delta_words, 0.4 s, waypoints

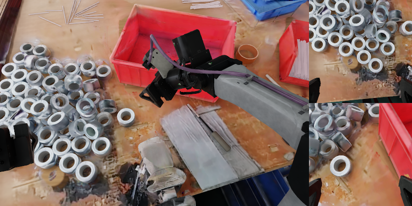R -10 532 348, -68 69 26, 48 15 86, 89. L -282 391 119, -8 89 45, 98 -1 19, 90. Camera 702, 0 88 47, 100 0 0

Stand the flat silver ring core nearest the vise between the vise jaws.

R left 39 down 99 near 37 tipaway 12 ccw 27 tipleft 17 open 1
